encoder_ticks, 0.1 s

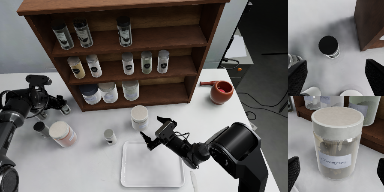R joints 40 117 -29 -8 -67 1, 342 -43 79, 73 62 -28, 64 -76 -1, 99. L joints 13 97 -77 3 41 10, 439 366 184, 57 2 -82, -9 -99 -9, 74. Camera 9 -3 778, 58 -2 -81, -6 -100 -2
2505,3384,1720,1961,1286,2057,99,2196,3151,1175,2080,2514,2165,74

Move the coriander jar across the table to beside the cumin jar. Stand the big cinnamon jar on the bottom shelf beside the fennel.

2505,3383,1720,1961,1286,2057,100,2233,3225,1139,2010,2514,2247,74
